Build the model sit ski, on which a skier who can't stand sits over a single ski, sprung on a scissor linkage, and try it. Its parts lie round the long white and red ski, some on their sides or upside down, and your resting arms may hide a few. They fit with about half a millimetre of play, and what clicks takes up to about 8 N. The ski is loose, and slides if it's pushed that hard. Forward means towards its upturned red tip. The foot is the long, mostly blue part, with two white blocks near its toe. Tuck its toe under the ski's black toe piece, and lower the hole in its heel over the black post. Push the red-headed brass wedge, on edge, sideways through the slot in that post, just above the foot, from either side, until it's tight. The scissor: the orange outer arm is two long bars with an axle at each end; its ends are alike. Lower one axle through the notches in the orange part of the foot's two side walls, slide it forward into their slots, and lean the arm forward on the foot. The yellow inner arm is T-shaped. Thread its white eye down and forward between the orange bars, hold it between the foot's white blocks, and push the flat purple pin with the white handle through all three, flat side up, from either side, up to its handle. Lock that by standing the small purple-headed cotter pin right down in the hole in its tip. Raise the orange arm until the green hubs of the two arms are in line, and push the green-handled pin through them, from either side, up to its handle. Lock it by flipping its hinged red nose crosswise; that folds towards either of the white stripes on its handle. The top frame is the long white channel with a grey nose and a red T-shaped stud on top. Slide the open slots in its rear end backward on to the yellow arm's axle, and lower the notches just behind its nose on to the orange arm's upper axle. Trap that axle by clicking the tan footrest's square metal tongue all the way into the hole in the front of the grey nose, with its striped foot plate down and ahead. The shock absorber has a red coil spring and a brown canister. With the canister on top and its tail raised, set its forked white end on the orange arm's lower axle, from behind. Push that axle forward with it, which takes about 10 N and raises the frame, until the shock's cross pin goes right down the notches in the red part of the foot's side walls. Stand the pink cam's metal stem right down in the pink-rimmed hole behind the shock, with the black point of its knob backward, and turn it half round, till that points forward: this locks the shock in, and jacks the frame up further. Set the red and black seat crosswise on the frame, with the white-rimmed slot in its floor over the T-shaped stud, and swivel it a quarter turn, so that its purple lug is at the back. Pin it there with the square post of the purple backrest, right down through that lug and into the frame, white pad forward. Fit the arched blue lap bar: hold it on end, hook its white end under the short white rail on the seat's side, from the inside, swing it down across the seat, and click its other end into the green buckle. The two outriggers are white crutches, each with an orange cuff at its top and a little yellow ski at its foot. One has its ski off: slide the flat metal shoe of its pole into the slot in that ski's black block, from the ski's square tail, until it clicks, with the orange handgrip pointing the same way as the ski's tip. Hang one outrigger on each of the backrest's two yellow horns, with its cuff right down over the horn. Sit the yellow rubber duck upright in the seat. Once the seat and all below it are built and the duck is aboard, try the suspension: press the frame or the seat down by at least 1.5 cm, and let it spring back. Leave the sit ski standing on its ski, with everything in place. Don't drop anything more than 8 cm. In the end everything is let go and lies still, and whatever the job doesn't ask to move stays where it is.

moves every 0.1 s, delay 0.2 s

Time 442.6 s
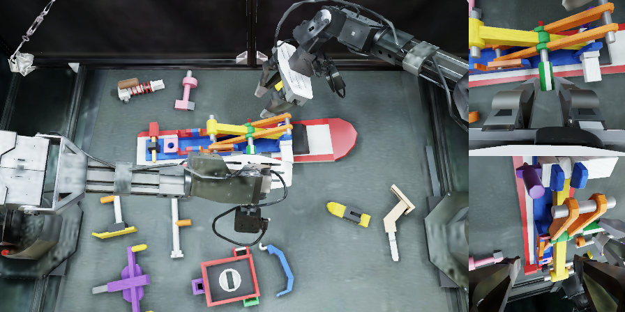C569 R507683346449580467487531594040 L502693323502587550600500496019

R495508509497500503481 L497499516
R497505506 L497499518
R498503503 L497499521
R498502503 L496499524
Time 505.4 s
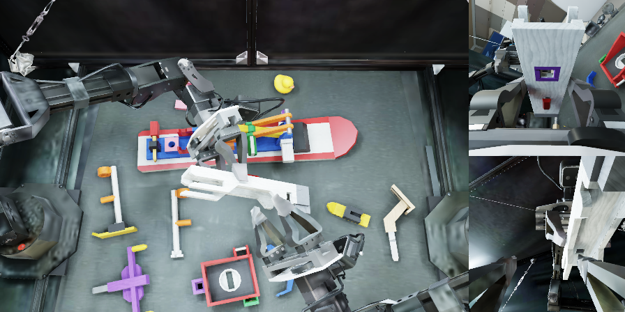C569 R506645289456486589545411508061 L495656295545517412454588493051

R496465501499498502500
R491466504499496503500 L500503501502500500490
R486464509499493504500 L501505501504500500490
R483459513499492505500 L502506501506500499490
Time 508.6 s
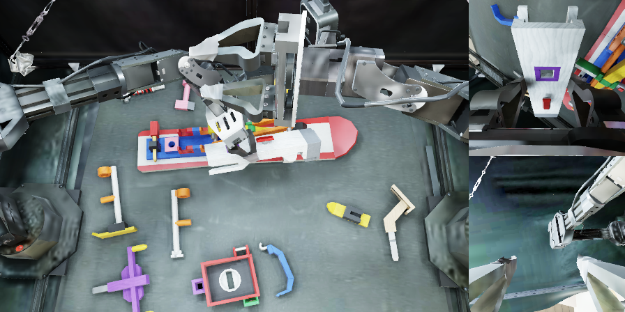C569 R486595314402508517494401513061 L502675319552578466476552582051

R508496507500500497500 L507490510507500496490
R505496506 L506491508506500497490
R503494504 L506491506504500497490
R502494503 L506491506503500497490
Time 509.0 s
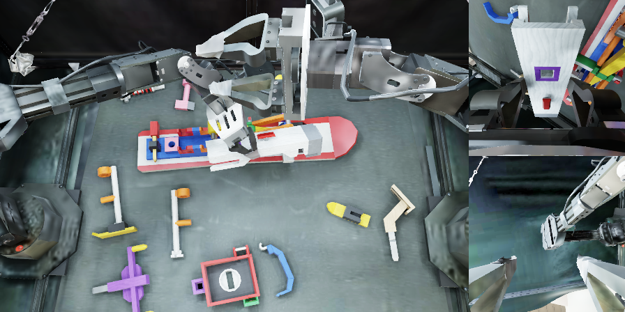C569 R488596316402514516488401512061 L503675320553579469477548585051

R502492502 L505491505502500497490
R502492503 L505492504
R502492502 L505492505502499498490
R502492502 L505493505502499498490
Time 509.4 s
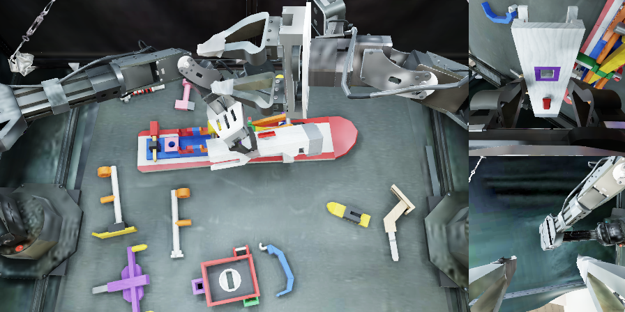C569 R489596316402514516488401512061 L503674320553579469478548585051

R502492502 L505493505502499498490
R501492502 L505493505502499498490
R501492502 L505493504502499498490
R501492502 L505493504
R501493502 L504493504
R502493503 L505493504
R501493502 L505493505
R501493502 L505493505
R502493503 L505493505
R501493502 L504493504
R512500510501501495500 L507491512508500496490
R522508520502501488500 L509491519514501495490
R523508521501501488500 L509490519515501495490
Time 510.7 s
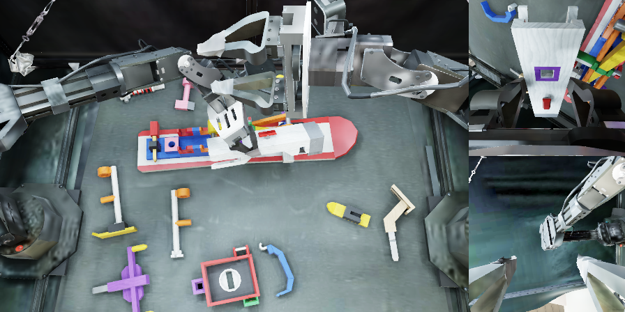C569 R489597316403516516486402511061 L503674321553579471479546586051

R526508521501502488500 L509489520515502494490
R529510520500502486500 L509489520516502494490
R528509519500503487500 L509490519515502494490
R531509520499504487500 L509492519516503495490
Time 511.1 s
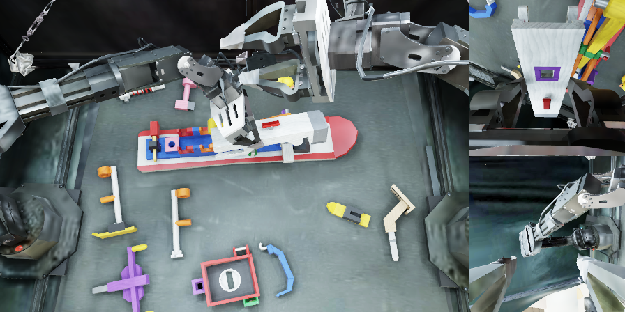C569 R498602322407533517468406510061 L506673327557581483483531593051

R532510519499505486500 L509494520517503495490
R533509519499505487500 L509495520516502494490
R534509518499505487500 L508498519516503494490
R536509517498506487500 L505505518516503496490
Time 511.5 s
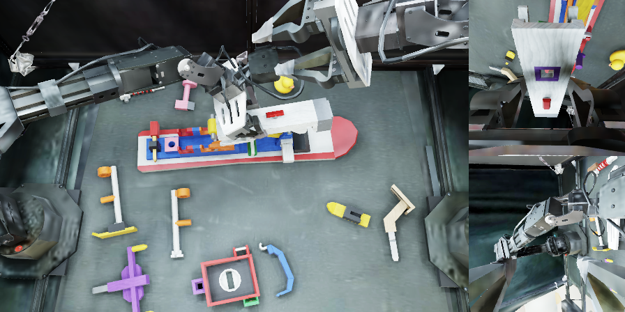C569 R509608329415549520452413512061 L508672333561579495489515598051

R533508515498506488500 L503508516514502497490
R534507515498507488500 L500508510509501498490
R536508513497507488500 L496510505504501499490
R537508513497508488500 L495510503
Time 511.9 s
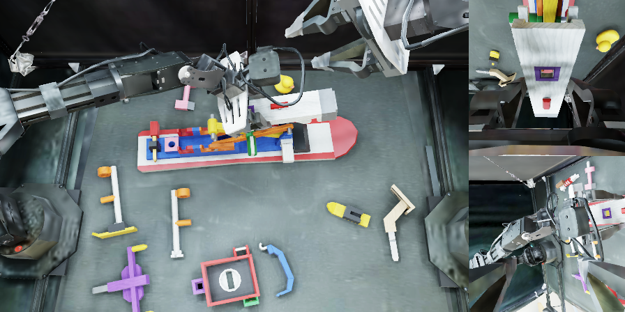C569 R522612333426563524439422517061 L510673338565576505493500600051

R539508513496508488500 L495507502
R539508511496509488500 L495505504
R536507510496508489500 L496503504
R537507508495509489500 L496502504
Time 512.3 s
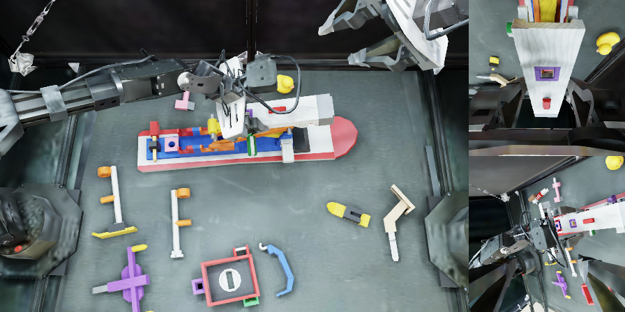C569 R535616337439575527429434525061 L509676337565576504495499600051

R540506506495510489500 L495502505
R538506506495510490500 L496502505
R538506504495510490500 L496501506
R539507503495510489500 L497500506
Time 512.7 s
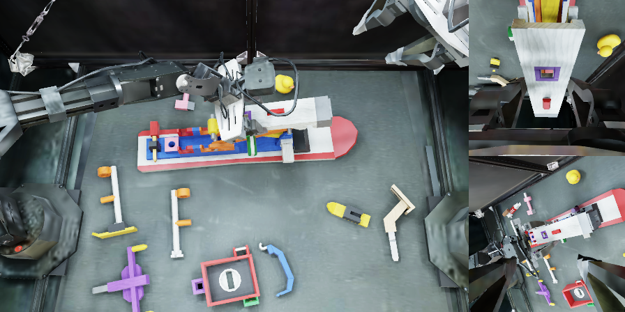C569 R549619338453584527423446535061 L508677337565576504495499600051

R535507502495510490500 L497500505
R537508500494511490500 L497500506
R539508499494512490500 L498499507
R537509498494511490500 L497499506
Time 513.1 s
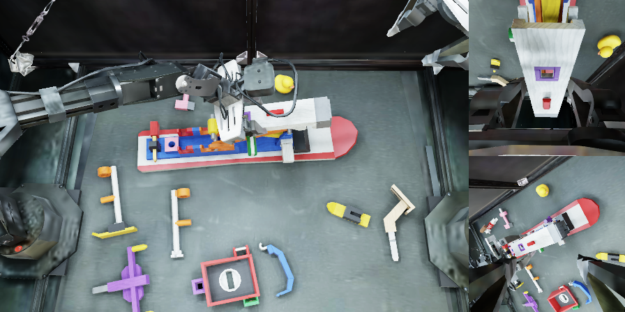C569 R562621338467590527421458545061 L508677337565576504495499600051

R537513496493511490500 L497499506
R538517494492512489500 L497499506
R535516494492512490500 L497500506
R525526496494509493500 L497500506
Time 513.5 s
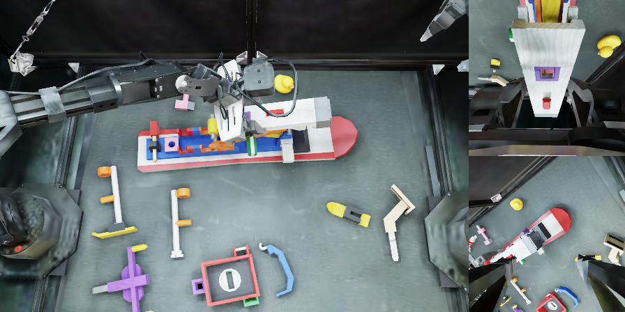C569 R575624336481595524423470557061 L508677337565576504495499600051

R516533497495507495500 L498499506
R511535499496505497500 L498500504
R508530500497504497500 L500500502
R505520500498504498500
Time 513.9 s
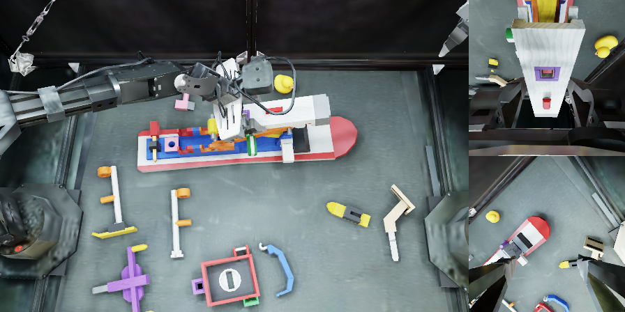C569 R582632334489597521426478563061 L508677338565576505494499600051

R503517500498503499500
R501517500
R501517501
R500516501
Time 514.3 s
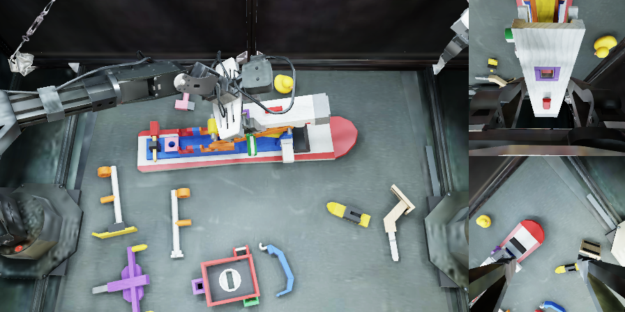C569 R584637334491597520427480565061 L508677338565576505494499600051

R500514501
R500513500
R500513500
R500513500
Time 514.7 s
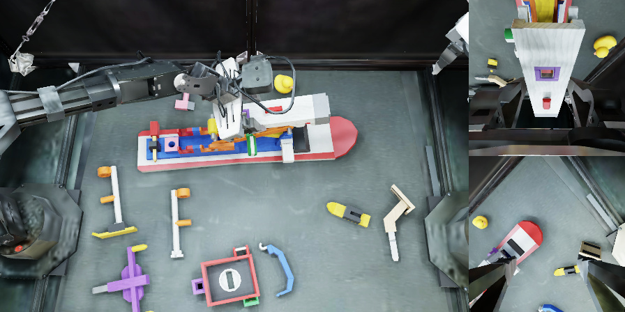C569 R584641333491597520427480565061 L507677338565576505494498600051

R500509501
R500507500
R500506500
R499505501
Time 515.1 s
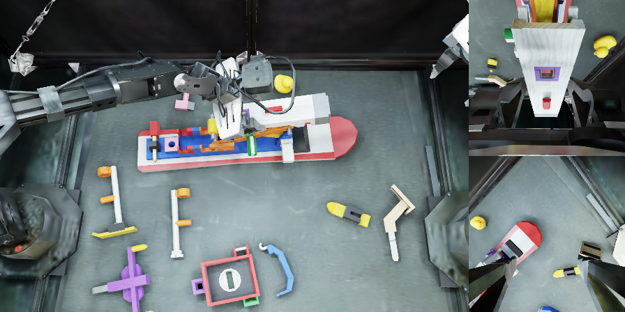C569 R584643333491597520427480565061 L508677338565576505494498600051

R499504501
R500505501
R500505501
R500505501
R500504501
R500505501
R500504501
R499504501
R500505501
R499504501 L500500500
R500504501 L499502500500499499490
R500504501 L499504499499499499490
R500505501 L497506499
R499504501 L495507498
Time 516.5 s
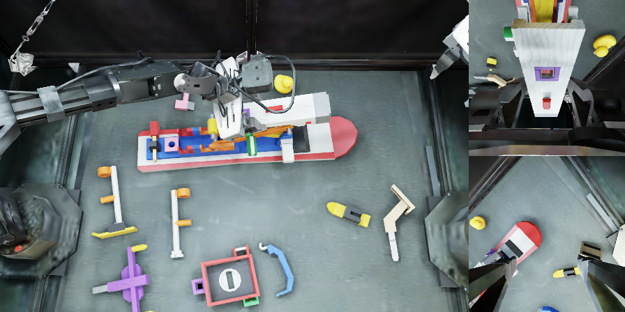C569 R584643333491597520427479565061 L508677339566575506492499600051

R500504502 L493508499
R500505501 L492508498
R500505501 L492507498
R499504501 L494503499
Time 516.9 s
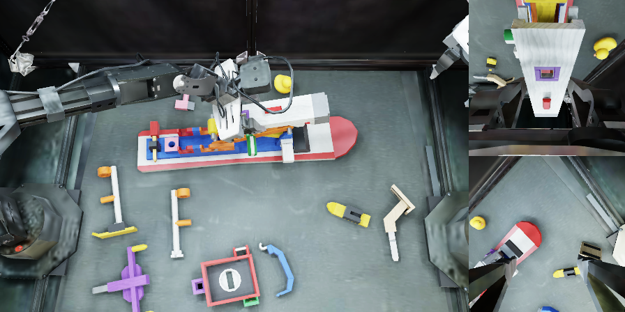C569 R584643333491597520427479565061 L507679338566575506492500600051

R500504501 L496500499
R500504501 L497500499
R499504501 L497499498
R500505501 L497500498
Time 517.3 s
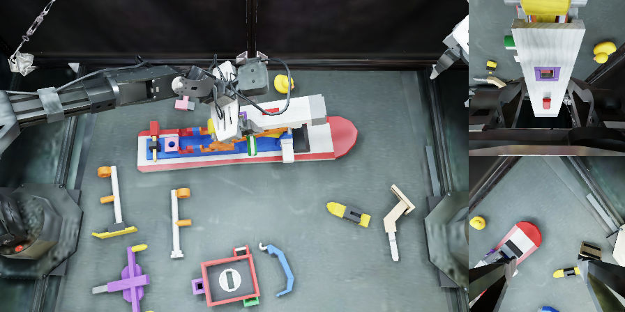C569 R584643333491597520427479565061 L506680339566575505492500600050

R499504501 L497500498
R500504501 L497500498
R499504501 L496500499
R499504501 L498500499
R500505500
R500505500
R499504501
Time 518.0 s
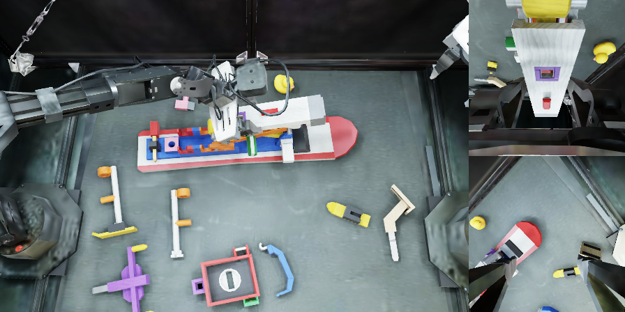C569 R584643333491597520427479565061 L506680338566575505492500600050

R499504501
R499504501
R500504501
R499504501 L498501499499500500490
R499504501 L498500498
R500504502 L496501499
R500504502 L496500500
R500504501 L494501501
R499504501 L494501501
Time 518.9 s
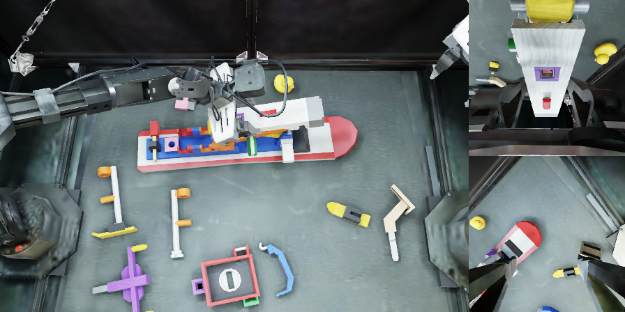C569 R584643333491597520427479565061 L505680337566575505493500600050

R499504501 L495501501
R499504501 L495501501
R499504501 L495502500
R499504501 L494503501
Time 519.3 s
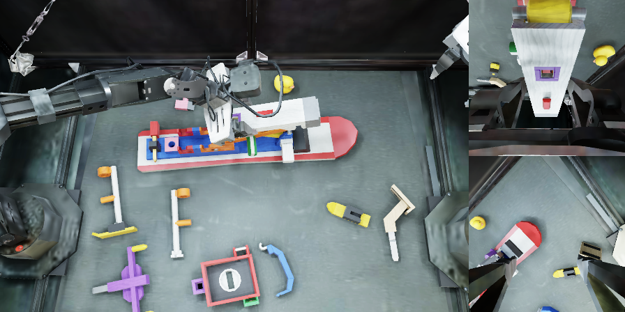C569 R584643333491597520427479565061 L503680337566575505493500600050

R499504501 L496501501
R499504501 L498501501
R500504501 L499502501
R499504501 L499502501
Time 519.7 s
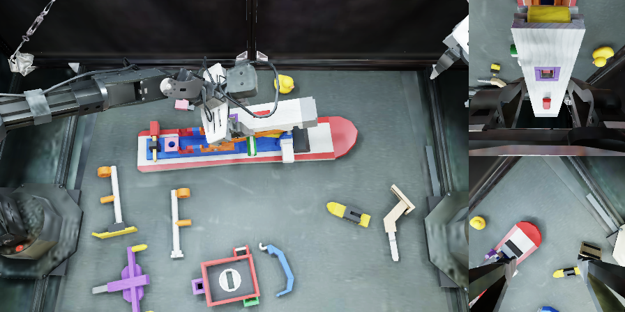C569 R584643333491597520427479565061 L502680337566575505492500600050

R499504501 L499502501
R500504501 L499502501
R500504501 L499502501
R500504501 L499502500
R500504501
R500504501
R499504501
R500504501
R500504501
R500503501
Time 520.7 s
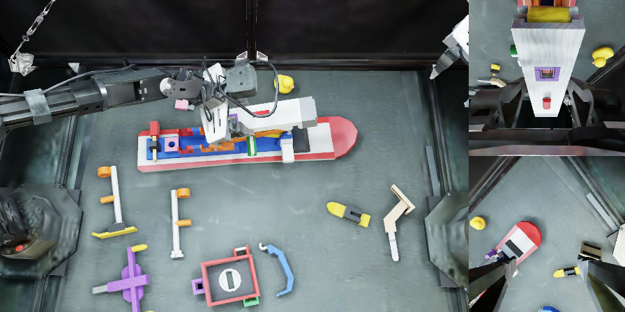C569 R584643333491598520427480566061 L502680337566575505492500600050

R500503501
R500503500
R500502501
R500502501
R500503500
R500502500
R500502501
R500502500
R500503501
R500503501
R500503500
R500502501
R500502501
R500502501 L498501500
R500503501 L496502500
R500502501 L496501500
R500502501 L495500499
R500503500 L496498499
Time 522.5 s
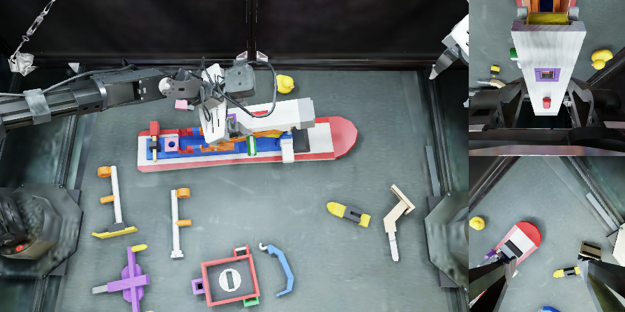C569 R584644333491598520427480566061 L500681338565575505492501600051

R500502501 L496498498
R500503501 L498497499
R500502501 L499497499
R500502501 L501497499
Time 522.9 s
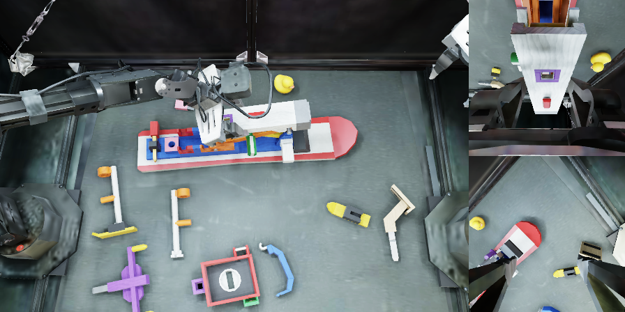C569 R584644333491598520427480566061 L499682338565576505492501600050

R500502501 L501497500
R500503501 L501497499
R500503501 L501496499
R500503500 L501497499
L501497500
R500502501 L501497499
R500502501 L501496500
L501497499
L501497500
L501497499
L501497499
L502498499499500502490
L503500498499500504490
L504501498499501505490
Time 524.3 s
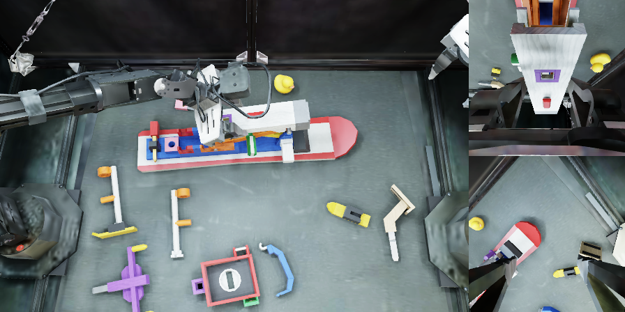C569 R584644333491598519428481566061 L498682338565576504492501600050

L505502498500501505490
L506503499500501506490
L507503498500501506490
L506505498500501506490
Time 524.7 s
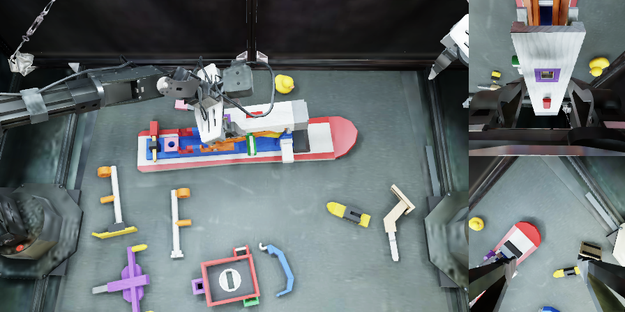C569 R584644333491598519428481566061 L498682338560580504491501600050

L505507499500501505490
L505507499500501505490
L504508499499501506490
L503508499499501505490
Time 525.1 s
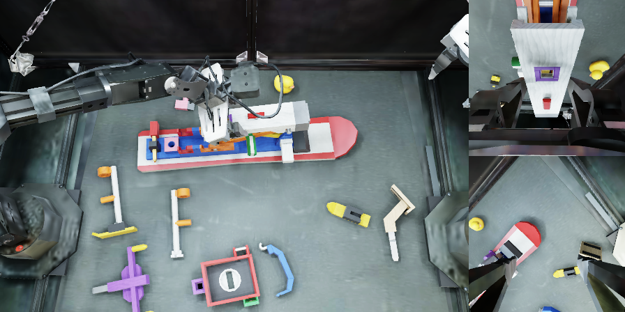C569 R584644333491598519428481566061 L499683338556583504491501600050

L503507499500501503490
L502505500
L502505500
L502505500
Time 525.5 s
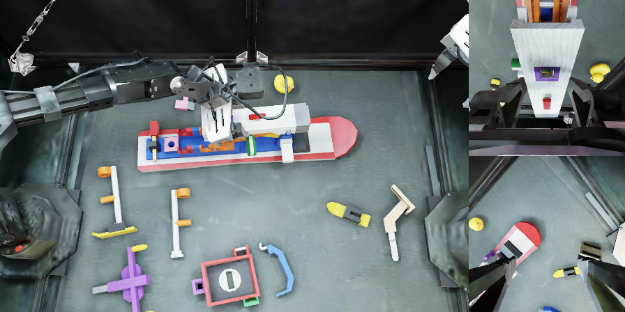C569 R584644333491598519428481566061 L499683338553585504492501600050

L502504500
L502505500
L503504500
L502505500
L502505500
L503504500
L503504500
L502505500
L502505500
L502505500
L503504499
L502505500
L502505499
L502504499
L502504500
L502504499
L503504499
L502504499
L502504499
L502503500
L501502499
L499498500500500500490
L499498501
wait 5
R497504498500494498480
R494508496499487497480
R490512493499481495488
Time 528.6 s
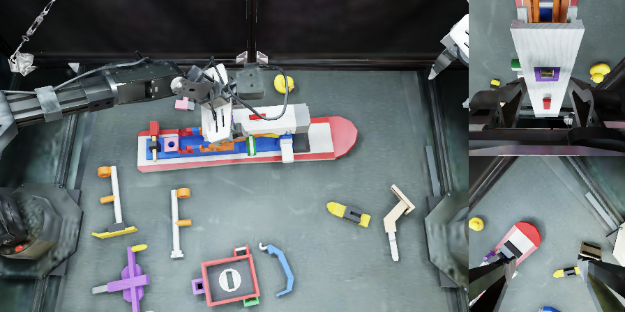C569 R584645333492598519427481566053 L499684338553585504492501600050

R489513492499478495500
R488514491499477494500
R489514492499477494500
R489514491499477495500
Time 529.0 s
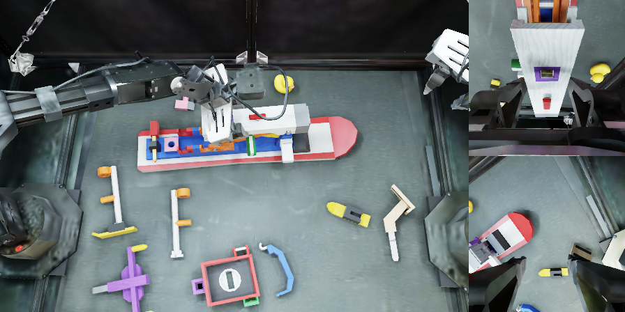C569 R581649331493599515412487546041 L499684338553585504492501600050

R489514490499477495500
R489514490498477495500
R489513490498477495500
R491514489498477495500
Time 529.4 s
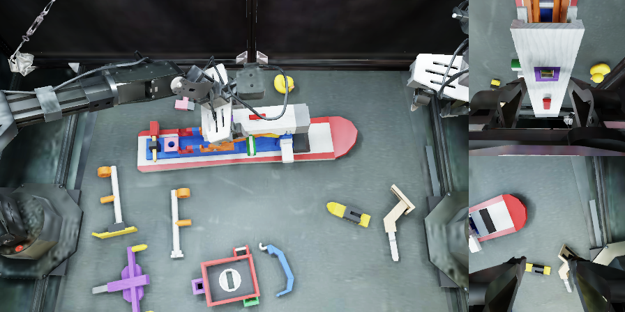C569 R577654328496599512402494519041 L499684338553585504492501600050

R491513490499478495500
R492513490499478495500
R492513489499478495500
R492513489499478495500
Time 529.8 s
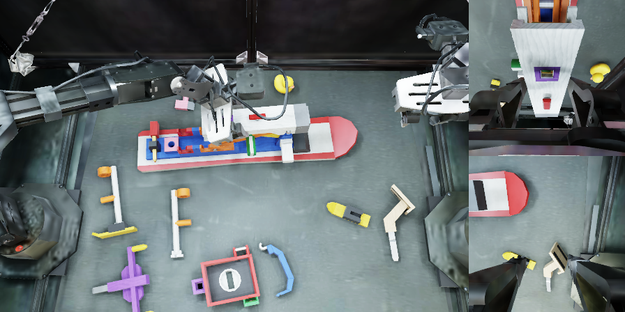C569 R574659325499600509400500492041 L499683338553585504492501600050

R492513488498478496500
R493512489498478496500
R494512489498478496500
R494512488498478496500
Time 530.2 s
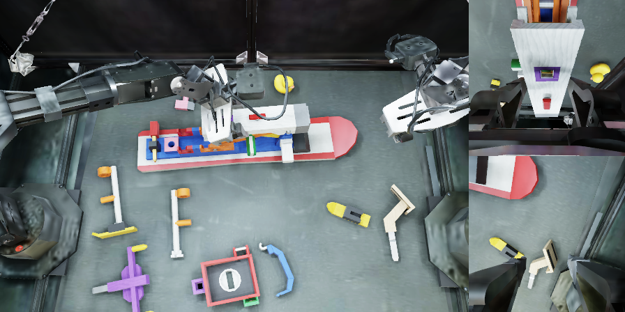C569 R572664322503600507406505466041 L499683338553585504492501600050

R494512488498478496500
R495512487498478496500
R495512488498478496500
R495511487498478496500
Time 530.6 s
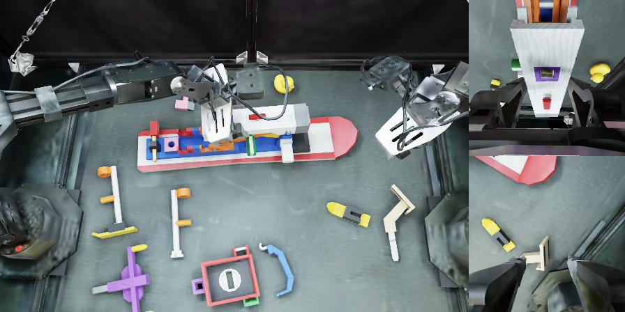C569 R570668318507600505419508441041 L499683338553585504492501600050

R496512487498478496500
R497512487498478496500
R497511488498478496500
R497511488498478496500
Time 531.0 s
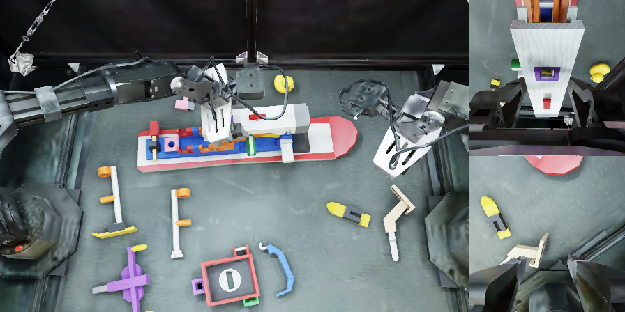C569 R569673314510599505439510422041 L499683338553585504492501600050

R497512487497478496500
R498511486497478496500
R498511487497478496500
R499511487497478495500
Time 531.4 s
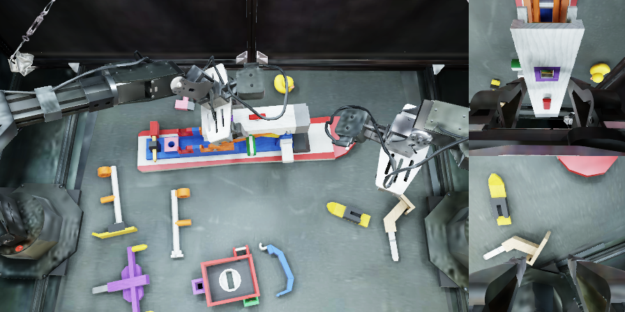C569 R568677310514599505462510408041 L499683338553585504492501600050

R500511487497478495500
R500511487497478496500
R500511487497478496500
R501511487497478496500
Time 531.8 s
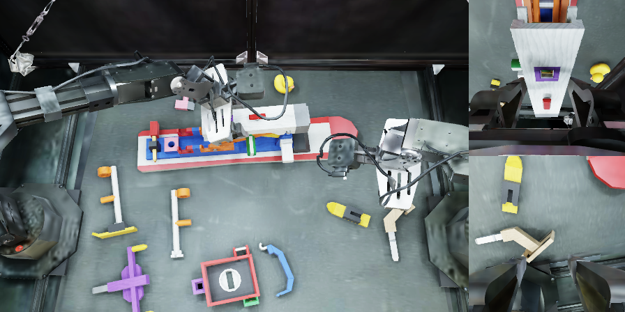C569 R568681306519598506489508401041 L499683338553585504492501600050

R501510487497478496500
R502511487496478495500
R502511487496478495500
R503510487496478495500
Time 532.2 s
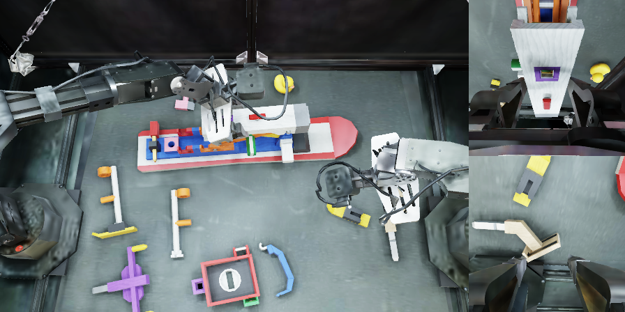C569 R568685302522597507517504401041 L499683338553585504492501600050

R503510487496478495500
R504510487496478495500
R504510487496478495500
R505511488496478495500
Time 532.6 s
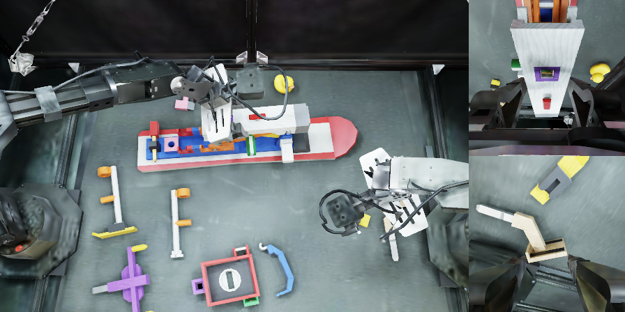C569 R569688298526596509542497409041 L499683338553585504492501600050

R506513489496478495500
R506515492497483496500
R506515495498489497500
R505514497499493498500
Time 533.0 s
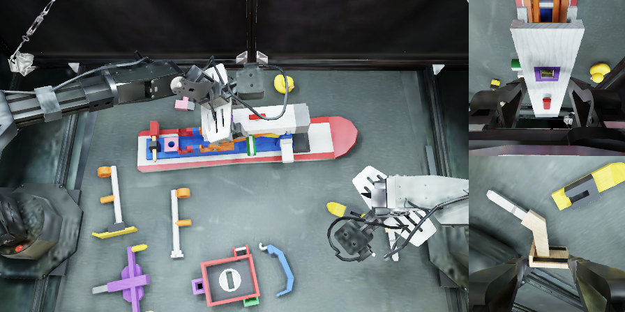C569 R571693294529595512563491423041 L499683338553585504492501600050

R504512498499495499500
R503509498499496499500
R504507498
R504507499
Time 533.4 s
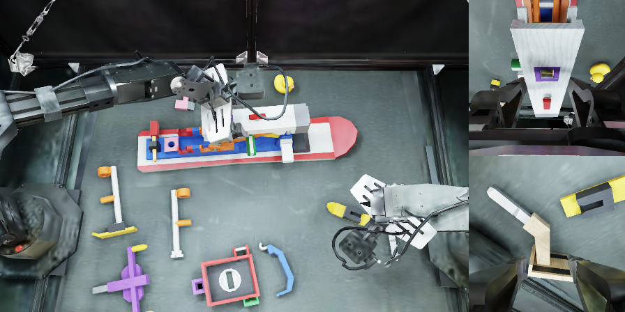C569 R572697294529595513568489427041 L499683338553585504492501600050

R504508499
R504508499
R502505499
R502502499
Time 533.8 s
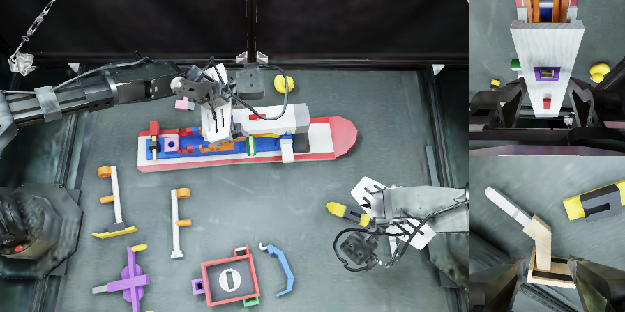C569 R573700294529595513568489428041 L499683338553585504492501600050

hold
R502500499
hold
hold
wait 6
